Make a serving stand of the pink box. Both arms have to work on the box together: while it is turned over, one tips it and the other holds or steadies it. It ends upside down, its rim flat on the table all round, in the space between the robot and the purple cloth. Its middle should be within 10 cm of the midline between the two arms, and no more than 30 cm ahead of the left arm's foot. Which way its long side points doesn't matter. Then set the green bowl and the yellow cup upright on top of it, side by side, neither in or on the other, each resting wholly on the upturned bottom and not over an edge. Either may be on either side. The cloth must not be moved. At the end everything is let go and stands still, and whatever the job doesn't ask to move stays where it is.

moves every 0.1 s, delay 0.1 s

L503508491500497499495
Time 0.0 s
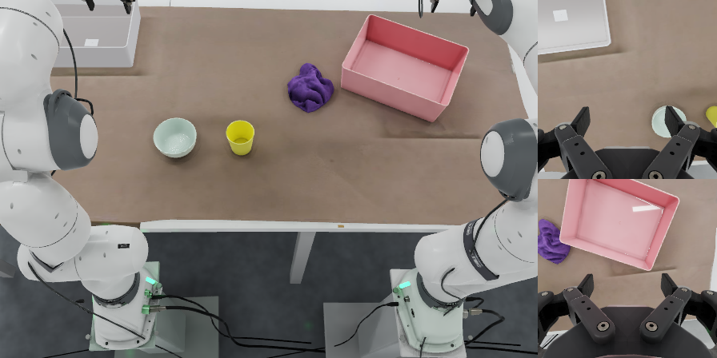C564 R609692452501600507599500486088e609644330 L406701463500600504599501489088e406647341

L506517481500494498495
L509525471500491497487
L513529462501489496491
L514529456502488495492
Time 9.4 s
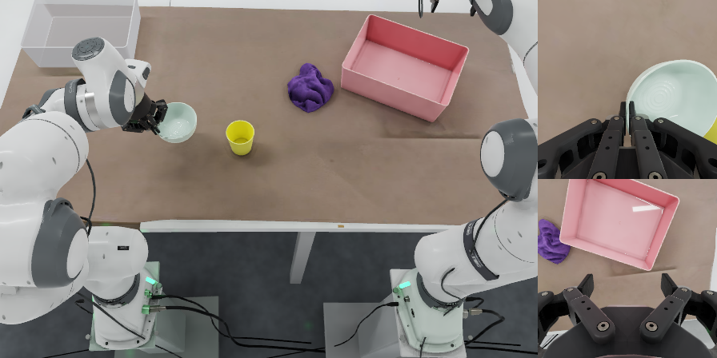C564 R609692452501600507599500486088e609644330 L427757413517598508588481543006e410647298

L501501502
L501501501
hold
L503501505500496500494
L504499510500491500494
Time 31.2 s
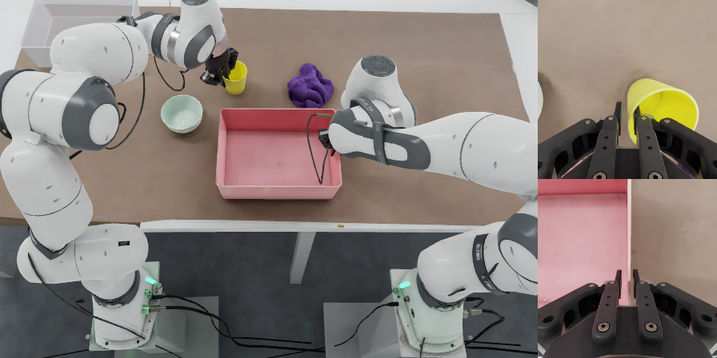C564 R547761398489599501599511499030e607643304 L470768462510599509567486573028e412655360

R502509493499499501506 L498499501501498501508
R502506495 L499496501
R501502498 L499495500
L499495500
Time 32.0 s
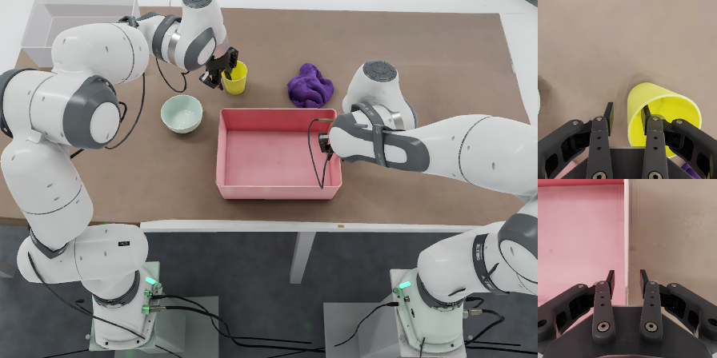C564 R548763396488599500599512500037e607643304 L470768463510599510566486574036e412656360

L499499498
L499500498
L499501497
L499501497
L499501497
L499501497
L499501498
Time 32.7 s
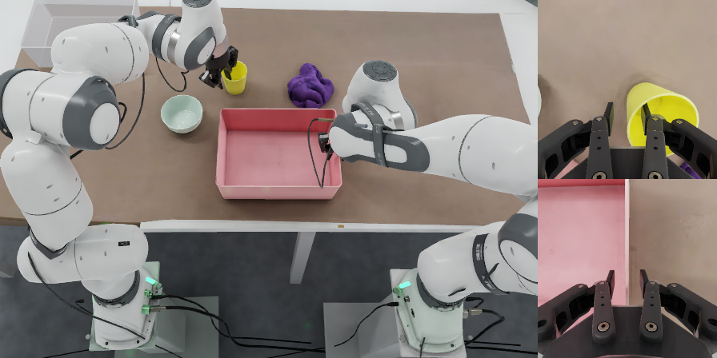C564 R547763396488599500599512500037e607643304 L470768463509599510566486574036e412655360

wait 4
R503487499 L499489499
R504473499 L498479498
R508455499497503502500 L497465493500499498500
R512440500495507504500 L497454489499499496500
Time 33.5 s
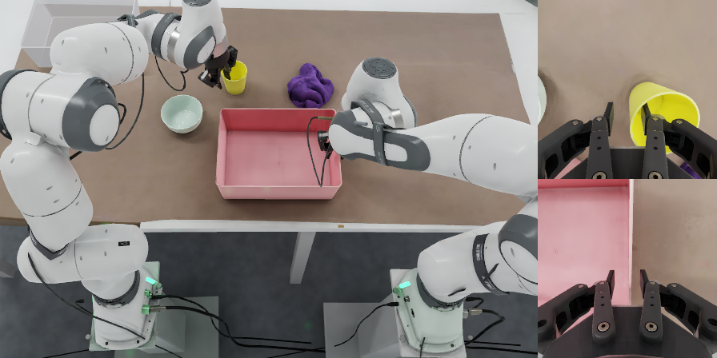C564 R547759396488599499599512500037e607644302 L469764462508599510566487574036e412654357

R515445501492512507500 L497452482497498493505
R514457501489517510500 L496455476495498490505
R513475501487519511533 L497467469494497486513
R511487501485521511532 L497479464493496483509
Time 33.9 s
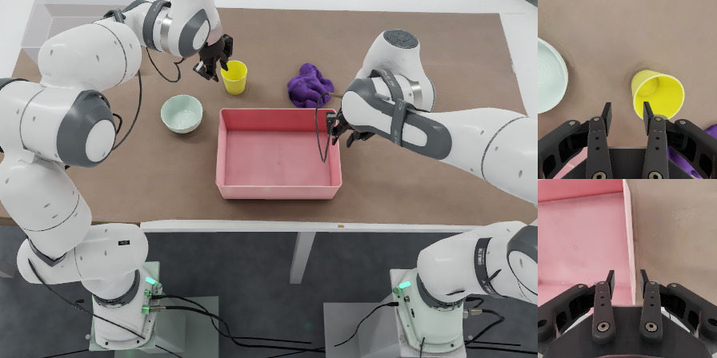C564 R549744397478597492597521487038e610644298 L468750457515599507560485578042e413650347

R510494502484521511540 L497490462493495482515
R508496502483522511537 L497495461493495482507
R507498504482522511524 L498496461493494482514
R506500505482522511511 L498496462493494482507
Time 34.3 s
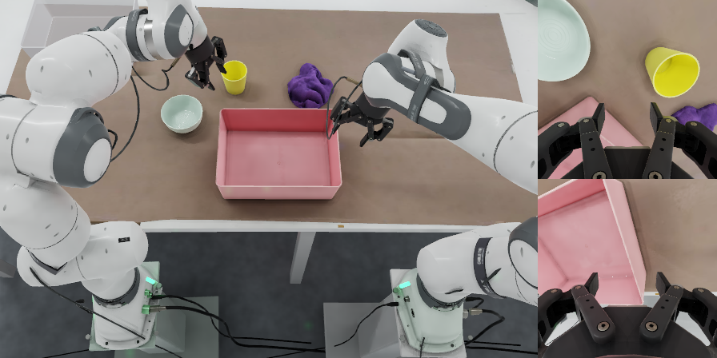C564 R551741397463591485589530465088e611644299 L468747445533595500551483584057e413647337

R505503506481521511500 L497495463494494482514
R505504506481521511500 L496494464494494482507
R505506505481521511500 L496493464494493482514
R505506504481521511500 L496493464494493482507
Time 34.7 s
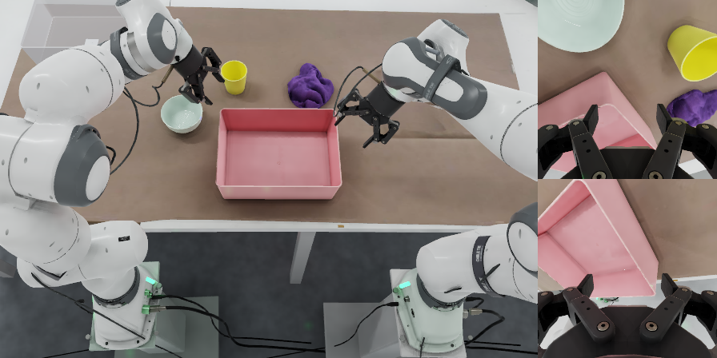C564 R552741398447582480575535444088e612643302 L467746434549587494540483590071e414645328

R505507503480521511500 L497493464495493482513
R505509501480521511500 L497493464495493481506
R504510500480521511500 L498493465495492481509
R504511499480521511500 L498493465495492481500
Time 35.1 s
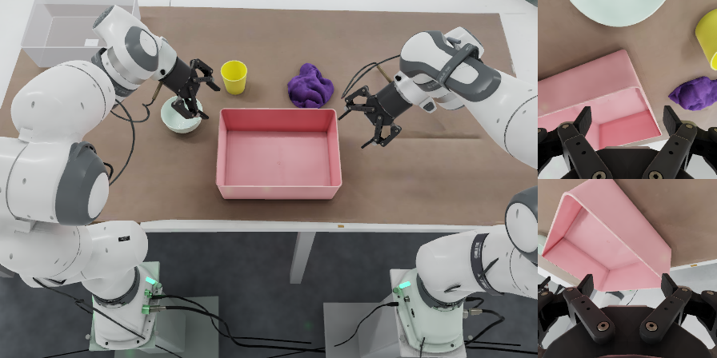C564 R552741399433571479558534426088e612643306 L467744422564576491529486595085e415645319

R504512498480521511500 L498492465495492481500
R504512498480521511500 L498492465496492481500
R504513498480521511500 L499493467496491481500
R504513497480520511500 L499494468496491482500
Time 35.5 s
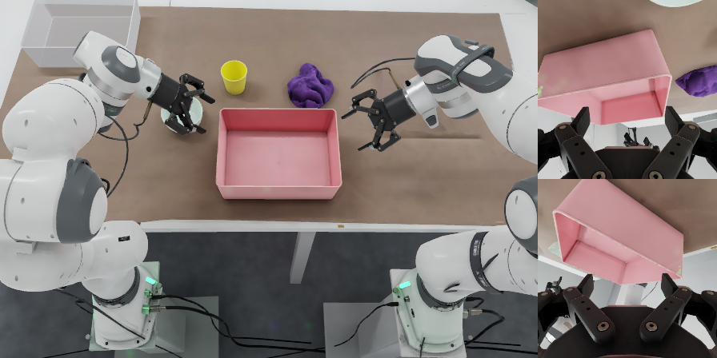C564 R552742400420558484538528412088e613643308 L466743411577563491519491598088e415645311

R504511497484515508500 L500495478498494487500
R504511497484514508500 L500498482499494487500
R503510498484515508500 L502500486499493486500
R502509497485513507500 L502501490499494488500
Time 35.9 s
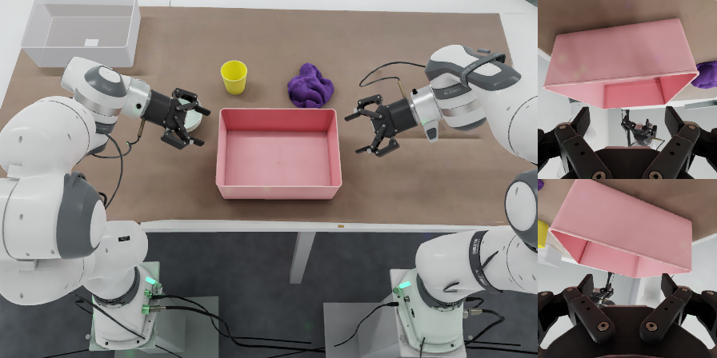C564 R552744400413548490522520404088e613643309 L465742404585552493511496599088e415645306

R503510497485512507500 L501505492499494488500
R503510497486512507500 L501505496500494489500
R503509497486511507500 L501505498500495490500
R504509497488510506500 L501505500500496491500
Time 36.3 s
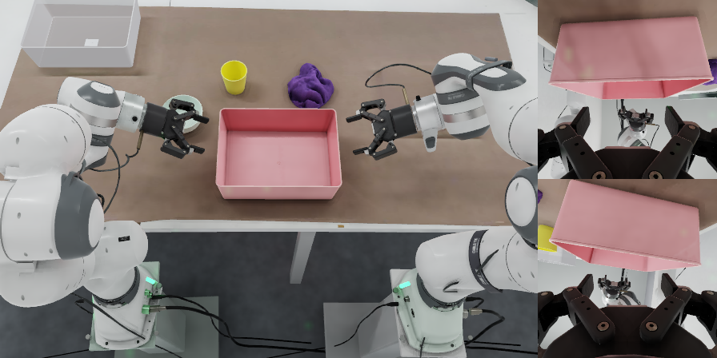C564 R552745400409541496510512401088e613643310 L465744400590544495506499600088e414645306

R504509496489508505500 L502506503501496492500
R503508497489507504500 L502507506501496492500
R503508497489507504500 L502509507501496492500
R503507497490506503500 L501509508501497493500
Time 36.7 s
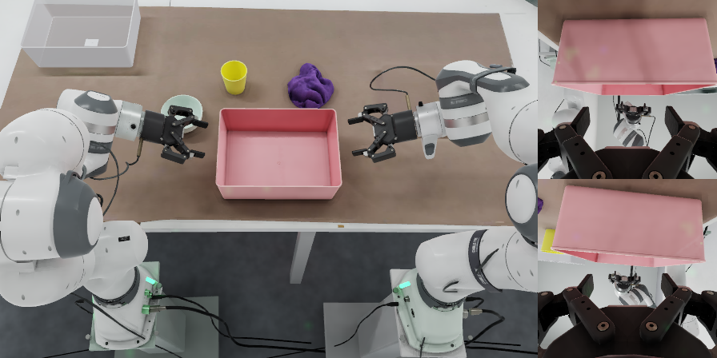C564 R552745400407537500503507400088e614643311 L465746398592539497503501600088e414645306

R503507497492504503500 L501507509501498494500
R503507496493503502500 L501504510502498495500
R503506497494502501500 L501502510502499496500
R503506497494501501500 L501502510502499497500
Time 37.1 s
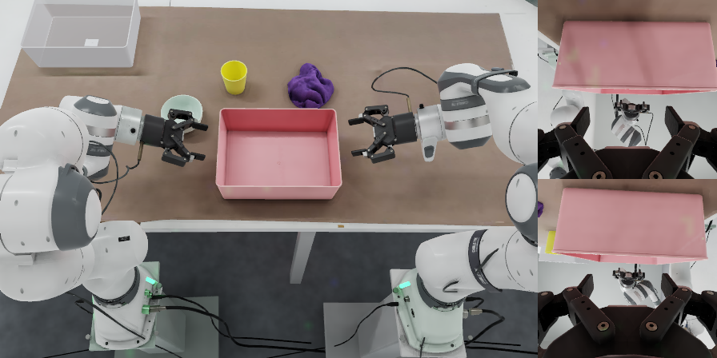C564 R552746400406535501500505400088e614643311 L465747398593537498502502600088e413645309

R503506497495501501500 L501501510503499497500
R502506497495501501500 L501501509502499498500
R502505498497501500500 L501501508
R501503499 L500501506
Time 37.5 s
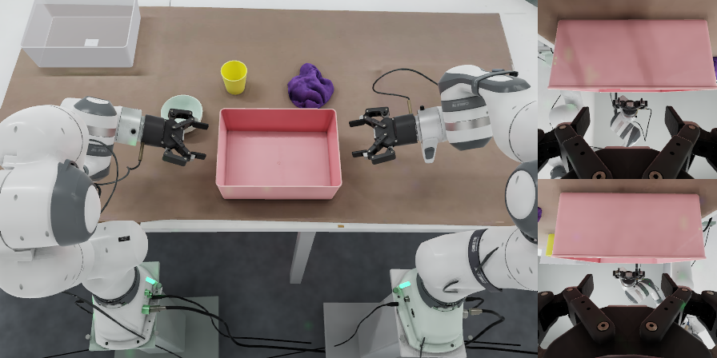C564 R553747400406534501499500400088e614643312 L466747399594534499501500600088e413645310

L500500505
L499500503
hold
hold
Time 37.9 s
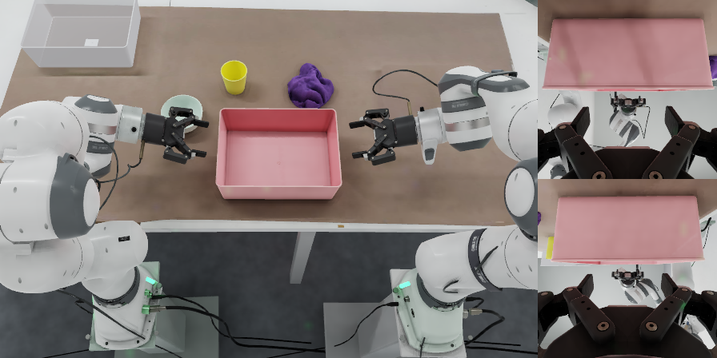C564 R553748400406534501499499400088e614643312 L466747400594534499501500600088e412645312

hold
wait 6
R499511500 L500512498
R498523500 L501524498
R497538500 L503538497
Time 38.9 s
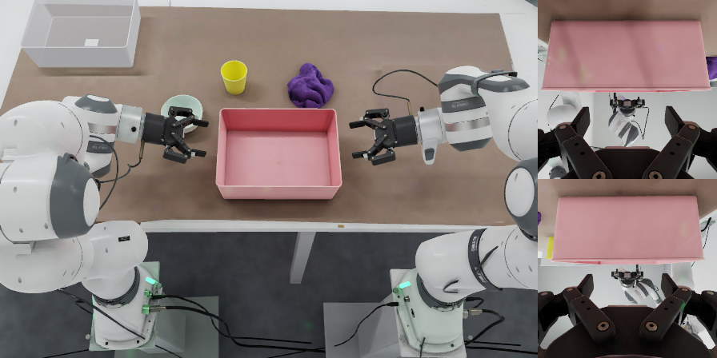C564 R553748399406534501499499400088e613643314 L465749401594535500500500600088e412644314

R496552500 L506549498
R495555500 L508548499
R493554500 L510545500
R492549501 L511539501
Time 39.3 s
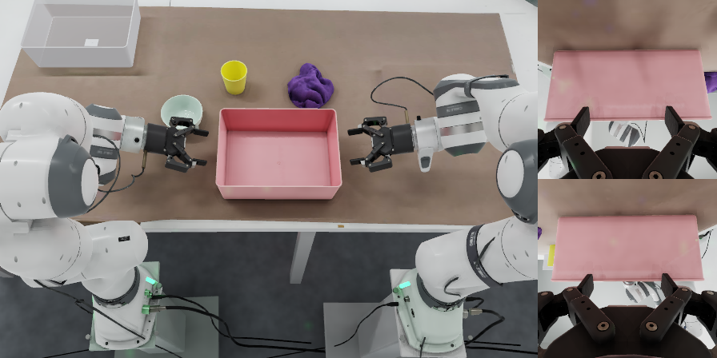C564 R553759399406533502497499400088e612643322 L465761399593536501500499600088e410644323

R492536503 L511527503
R487522504 L516513504
R483511505 L519502504
R485506504502498499500 L518498504
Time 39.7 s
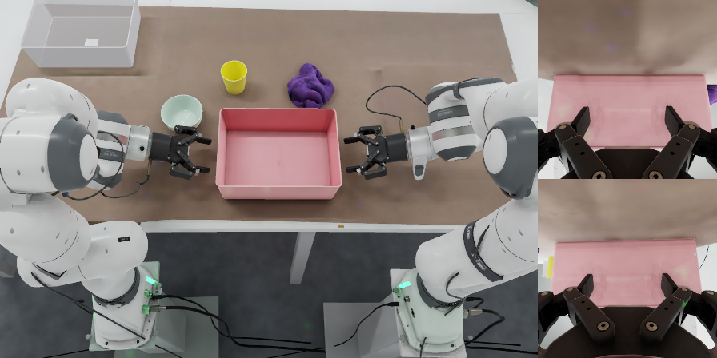C564 R551765399406533502498498400088e610644331 L467767400594535500500500600088e409645332

R486506502502498498500 L517498502
R487507502 L515499502
R487508502 L515500502
R487507501 L515500501
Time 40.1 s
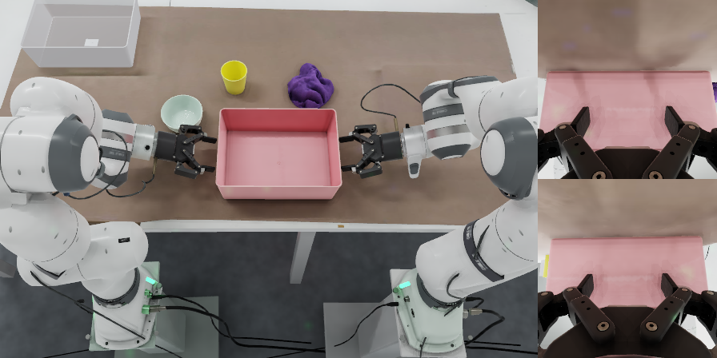C564 R548765399406533501498499400088e610644331 L470767400594534500500500600088e409645332

R487507501 L515500501
R487507501 L515500501
R487507501 L515500501
R487507501 L515500502
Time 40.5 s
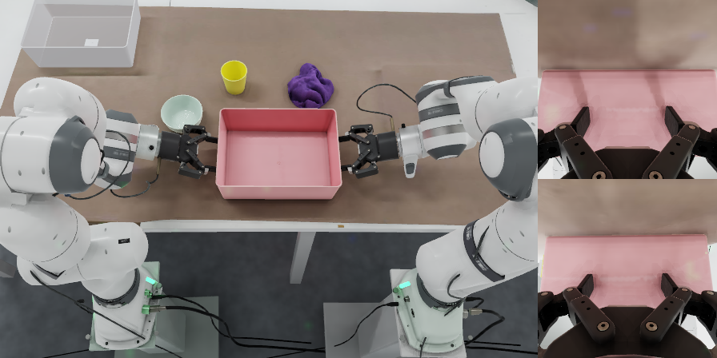C564 R545765399406533501499499400088e609644331 L472767400594535500500500600088e410645332

R489507501 L513500501
R489507501 L513499501
R489506501 L513499501
R489506501 L513499501
R489506501 L513499501
R489506501 L513499501
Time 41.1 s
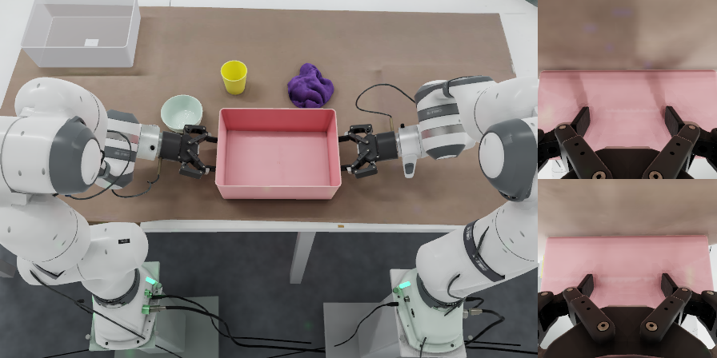C564 R545765400406534502498499400088e609644331 L472767400594535500500499600088e410645332

R489506500 L513498500
R489505499 L513498500
R489505499 L513498500
R489505499 L513498500
R489505499 L513498500
R489505499 L513498500
R489505499 L513498500
R485501494501496501500 L516496495499504498500
R481496488501493502500 L520494489499507496500
R476492487502491503500 L525490488500509496500
R470488485502490504500 L531487486500511495500
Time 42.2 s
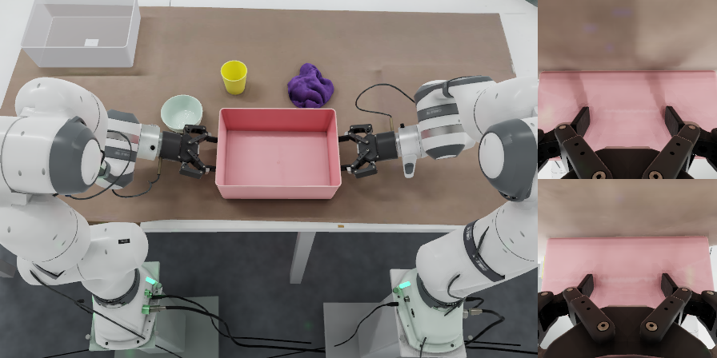C564 R545765400406534502498500400088e609644331 L472767400594535500500499600088e410645332

R465482484503488505500 L536482485501512494500
R461476483503488505500 L540476483501513493500
R460470481502488505500 L541470482500513493500
R460465478502487505500 L542464479500514493500
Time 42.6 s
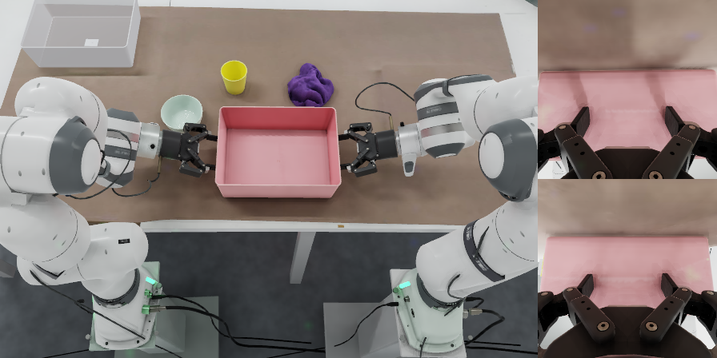C564 R545764401406534502499502400088e609644330 L472766402594535501500497600088e410645331

R461459476506487505500 L542457478505514493500
R461454474510488505500 L542451476509513493500
R462448471517488505500 L542443474516514493500
R463457468515488505500 L542451471513514492500
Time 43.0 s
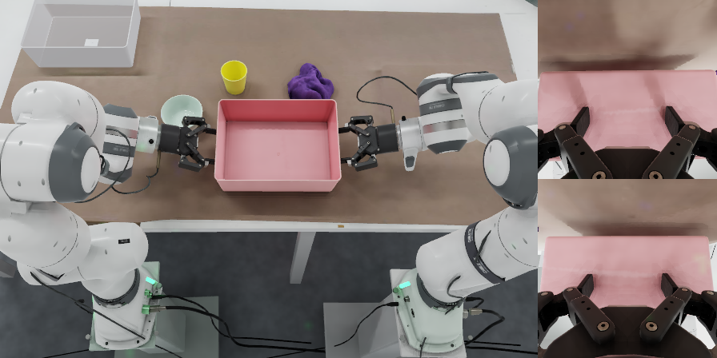C564 R545757403406533504499510400088e610643325 L472760405593536503501489599088e411645325

R464456464519488505500 L542448467518514492500
R464457462523487506500 L541449465522514491500
R464455463527487506500 L541446466526514491500
R464458463529487507500 L541449465528514490500
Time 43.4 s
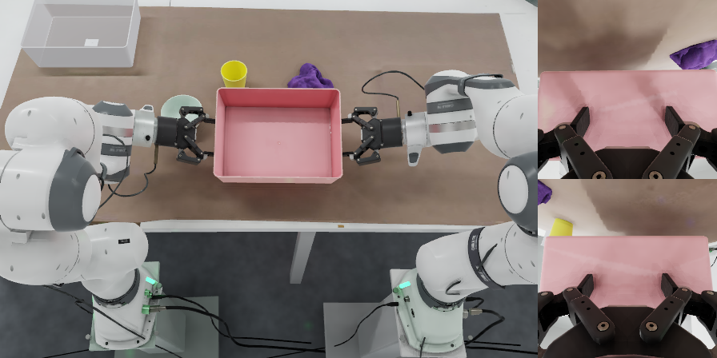C564 R545748403405530510500529404088e613643314 L472750405594533509501470595088e413645314

R465462462529488507500 L541453464529515490500
R466468461530487507500 L540459462529516490500
R467473460530486507500 L540464461529516490500
R467477460530485508500 L539468462529517490500
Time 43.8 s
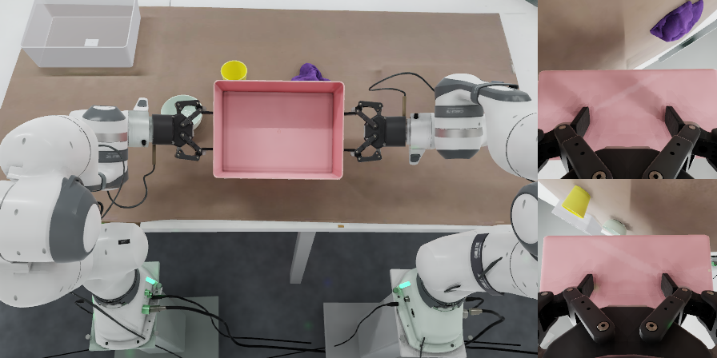C564 R545740402404524516499555416088e615643305 L472742404596525516501444583088e414646305

R467478461530484509500 L539471462529517490500
R467481461530483509500 L538474462529518490500
R468483461530483509500 L538477462529519491500
R468487462529482508500 L537481462529519491500
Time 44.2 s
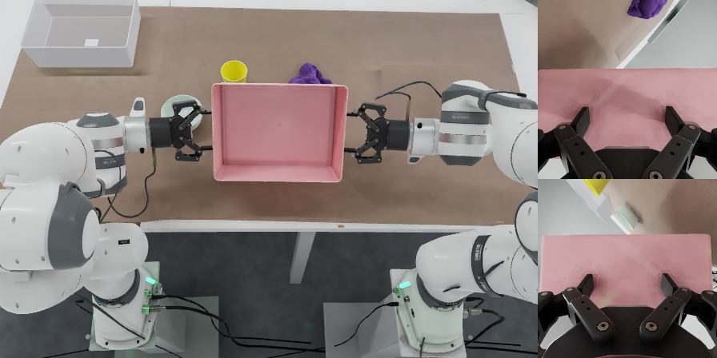C564 R545736399403514518499576435088e615644302 L472737402597515517501423564088e413646303

R469490463529482508500 L537485463528520491500
R469495465529481507500 L536490464528520492500
R469499466528481507500 L536495465527521492500
R469501467528479506500 L536498465527522492500
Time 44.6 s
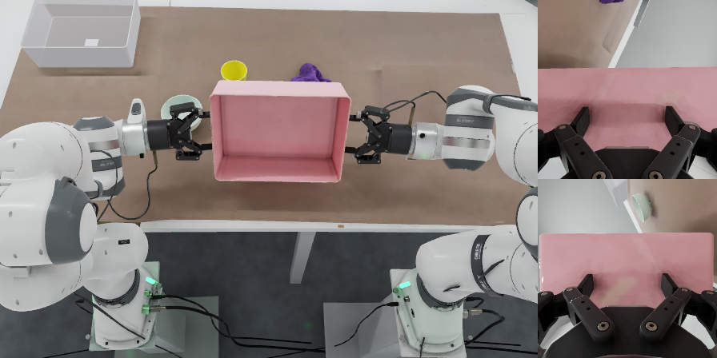C564 R545734396401505515499592460088e616643305 L473735400599507515500408538088e412645306

R469501469528479506500 L535498464526524493500
R469500471528478506500 L535497466526525494500
R469499473528478505500 L534496467526525495500
R469498474528478504500 L534497467527525495500
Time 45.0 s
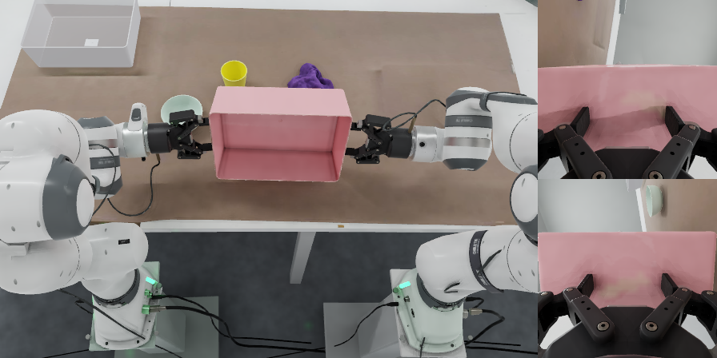C564 R545735393400500507499599487088e615643312 L473735398600501507500401512088e410644314

R470498475528478504500 L534497467527525496500
R470498475528478503500 L534498467527525497500
R470498475528478502500 L534498468527524498500
R470497476528479502500 L533498469527523499500
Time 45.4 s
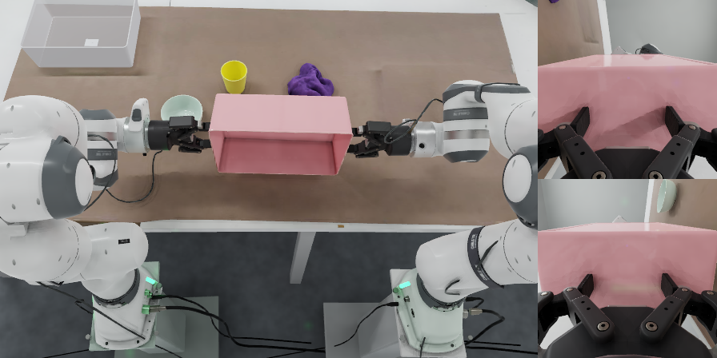C564 R545735392400500497500599515088e614643318 L473735396600500497500401484088e409644320

R470497476528480501500 L533498469527522500500
R470498477528480501500 L532499471527522500500
R470498476528481500500 L531499472527521501500
R470500475529481500500 L530500474528520501500
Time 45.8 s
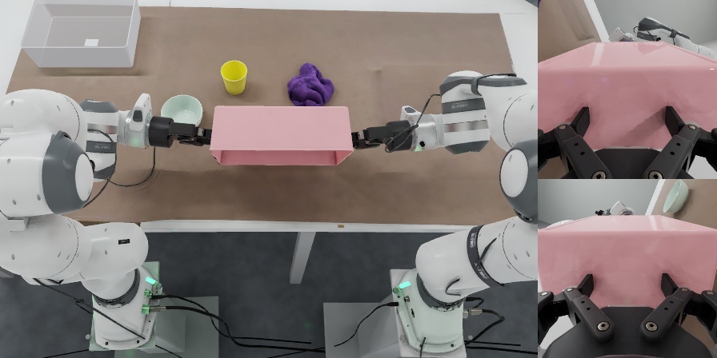C564 R545736391401505489500591541088e614643319 L474735394599505487499409458088e409644321

R470502475529482499500 L530501475528519501500
R470503475529482499500 L530503475528518502500
R470504475529483499500 L530504474528517502500
R470506476530484499500 L531507474528517502500
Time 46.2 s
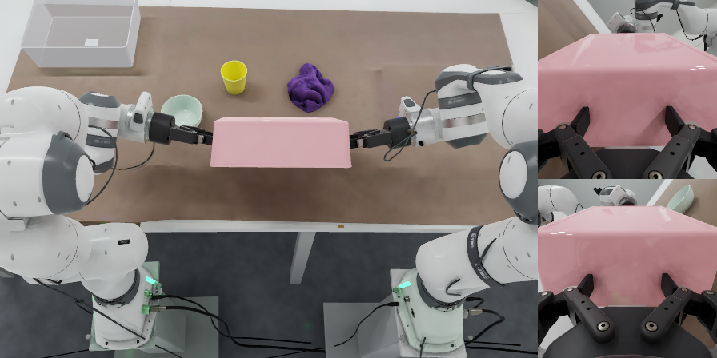C564 R545739391402514485501576565088e613643319 L473738394598513484499425434088e409644321

R470507475530485499500 L531509473529516502500
R470508475530486499500 L531511473529515502500
R470509475530486499500 L532512472528515502500
R469511473529487500500 L532515471528514502500
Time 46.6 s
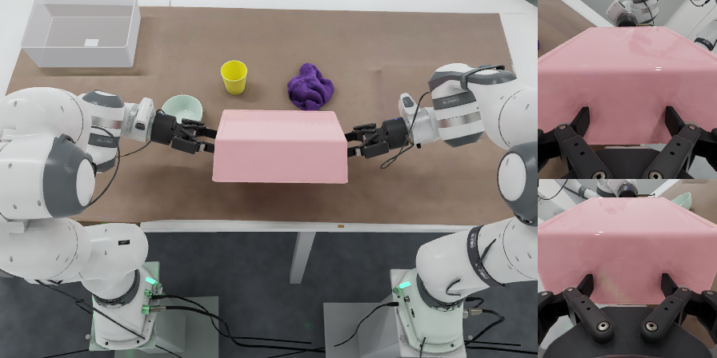C564 R545746393404524486501554584088e613643319 L473744395596523485499447415088e410644320

R469511473529488501500 L532516471528513501500
R468511474530489503500 L533516472528512499500
R467511476530490504500 L534516474529511497500
R467512478530491505500 L534518476528510496500
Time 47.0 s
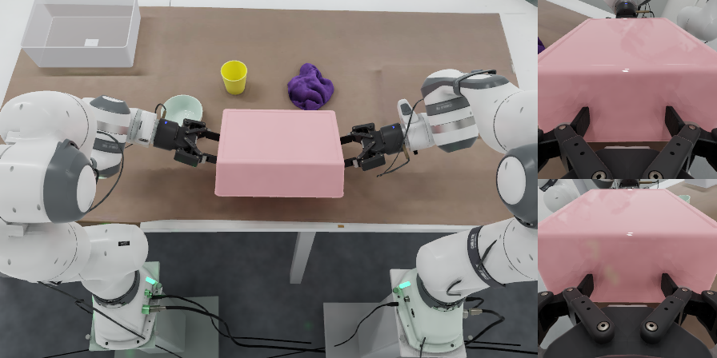C564 R546754393406532491500527596088e612643319 L473752395594531490498474404088e410644319

R467514480529492505500 L533520477528509496500
R467510480523491506500 L533515478522509496500
R468506479518491505500 L533510478516510495500
R471504482510491505500 L529506481509509496500
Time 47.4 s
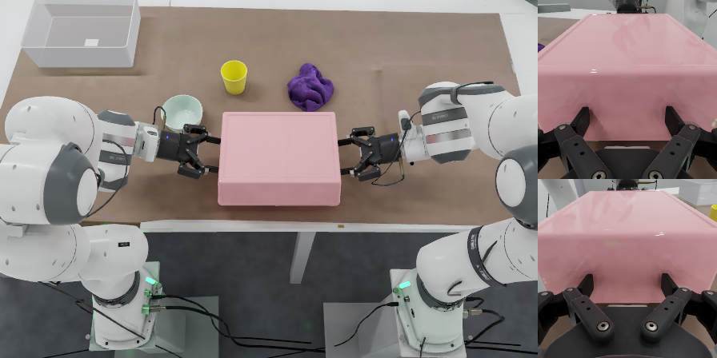C564 R546760393406533500501502600088e612643319 L473760394594534498499498400088e411644320

R474505485506492504500 L526504485505508496500
R479508487502494502500 L523506486502507497500
R482511487500495502500 L520507487500506497500
R484511488500495501500 L518506487499505497500
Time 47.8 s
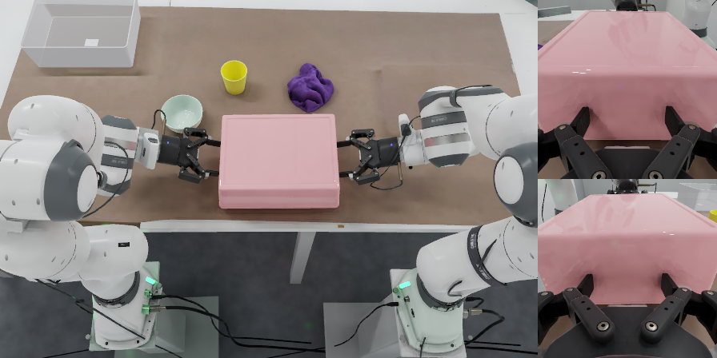C564 R546762393406533502501499600088e611643321 L473763394594535499499502400088e411644321

R486510489500495501500 L515505489499504497500
R488509490500496501500 L513505490500504498500
R490509492500497501500 L510506491500503498500
R492509493 L508507491
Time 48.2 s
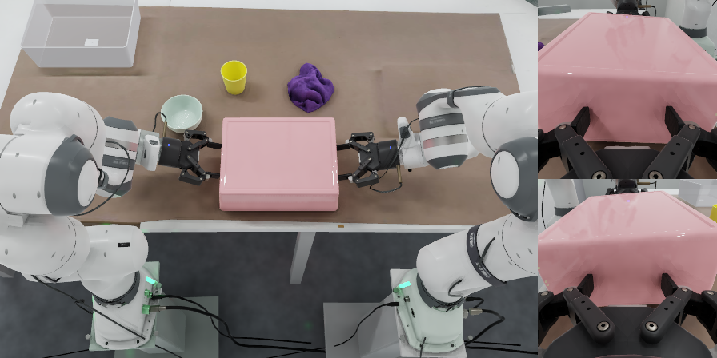C564 R546765392406534501502500600088e611643323 L473764393594534499499500400088e410644323

R494510494501498500500 L506508492500502499500
R496510494 L504508493
R496509495 L504506494
R497509495 L504506494
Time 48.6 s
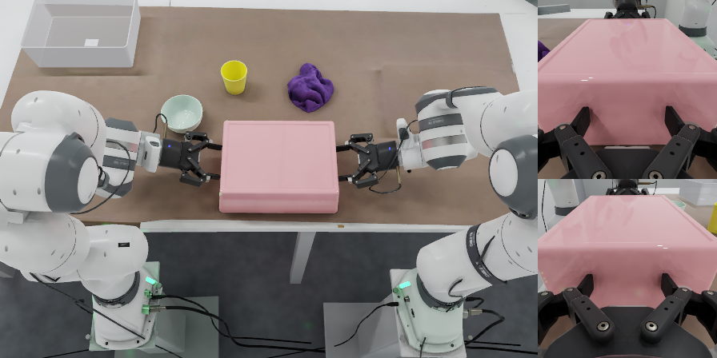C564 R545765392406534501501500600088e611643324 L473765393594534499499500400088e410644324

R497509495 L504506494
R497509495 L504506494
R496509495 L504506494
R497509495 L504506494
R497509495 L504506494
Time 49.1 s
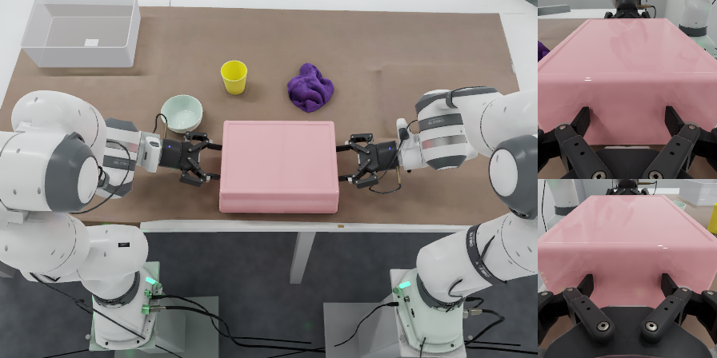C564 R545765392406534501501500600088e611643324 L473765393594534499499501400088e410644325

R497509495 L504506494
R496509495 L504506494
R496509495 L504505494
R496509495 L504505494
R496509495 L504505494
R496509495 L504505494
R505506495 L492504494
R513503496 L481503494
R518492497 L470494494
R523481498 L460484495
R518467502501498499500 L458469500501502504500
